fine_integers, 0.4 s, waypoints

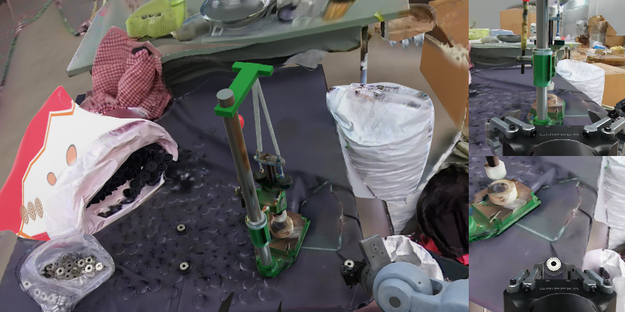R 565 7 33, 59 27 -76, 42 -91 0, 31. L 428 201 142, 96 -15 -21, -15 -99 1, 103. Camera 6 35 1012, 67 22 -71, 12 -98 -18
56510,722,3335,-27583,-6036,-10089,3142,42769,20088,14180,23626,-1716,18999,10340

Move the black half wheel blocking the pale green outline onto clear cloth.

53629,595,1725,-27526,-6065,-10120,1528,42769,20088,14180,23626,-1716,18999,10340
